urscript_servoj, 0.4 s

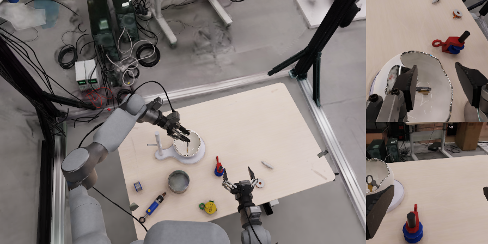R joints -101 76 35 127 12 -11 -4, 422 -213 186, 95 13 -27, 14 -99 2, 100. L joints -5 -66 48 -45 -45 19 74, 568 -3 145, -17 -78 -60, -92 -8 37, 45. Camera 35 15 1315, 46 1 -89, 6 -100 2
servoj([-1.7672, 1.3292, 0.6024, 2.2191, 0.2061, -0.1879, -0.0671]) # right
rq_move(0) # right
servoj([-0.0849, -1.1597, 0.8446, -0.7809, -0.7921, 0.3399, 1.2965]) # left
rq_move(142) # left

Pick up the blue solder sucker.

servoj([-0.1467, -1.0618, 0.8424, -1.1050, -0.7924, 0.5993, 1.1690]) # left
rq_move(138) # left
